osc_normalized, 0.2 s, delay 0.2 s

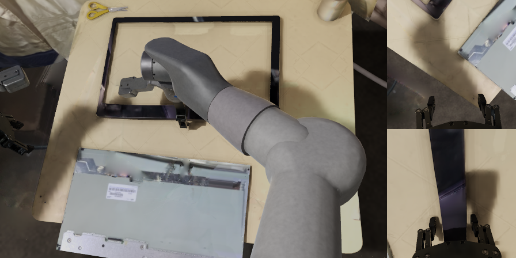R 458 -55 23, 0 1 -100, 100 -5 0, 57. L 350 307 157, -2 -21 -98, -79 -60 14, 70. Camera 152 -202 857, 29 14 -95, 4 -99 -13

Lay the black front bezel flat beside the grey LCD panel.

[-0.004, 0.001, -0.003, 0.000, 0.000, 0.000, 0.57, 0.000, 0.000, 0.000, 0.000, 0.000, 0.000, -1.00]
